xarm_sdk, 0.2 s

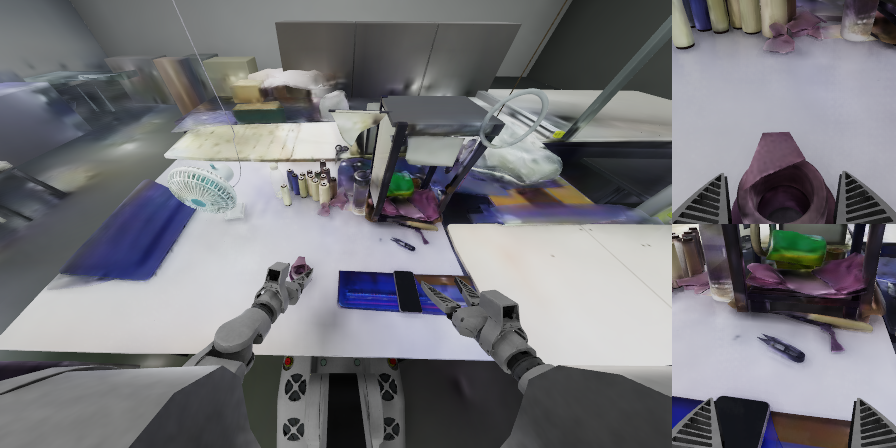R 295 -301 118, 86 10 -50, 12 -99 0, 99. L 376 154 58, 79 -18 -59, -22 -97 0, 80. Base. Head 0 48. Camera 50 25 674, 66 0 -75, 0 -100 0
right.set_servo_cartesian([295.5, -301.3, 117.9, -179.9, -60.2, 6.6])
right.set_gripper_position(703)
left.set_servo_cartesian([376.1, 153.9, 57.7, -179.9, -53.9, -13.0])
left.set_gripper_position(566)
base.move(0.0, 0.0, 0.0)
head.move(0.0, 48.4)

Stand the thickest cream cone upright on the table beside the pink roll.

right.set_servo_cartesian([295.7, -301.4, 117.9, -180.1, -60.2, 6.8])
right.set_gripper_position(717)
left.set_servo_cartesian([382.2, 150.0, 89.3, -180.0, -54.4, -12.4])
left.set_gripper_position(572)
base.move(-0.1, 0.2, 0.0)
head.move(0.0, 48.3)
